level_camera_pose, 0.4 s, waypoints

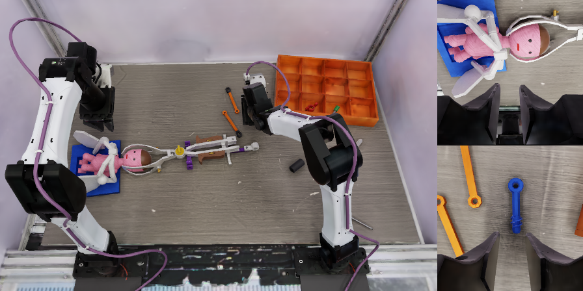R 100 931 645, -8 68 73, 99 -2 12, 31. L -319 745 487, 1 97 25, 100 -1 1, 23. Camera 962, -1 87 49, 100 2 0
R525733411492568573599498512031 L420686372501597525600499501023

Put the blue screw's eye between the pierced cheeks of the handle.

R525736415491569572599498514032 L420686372500597525600500501022
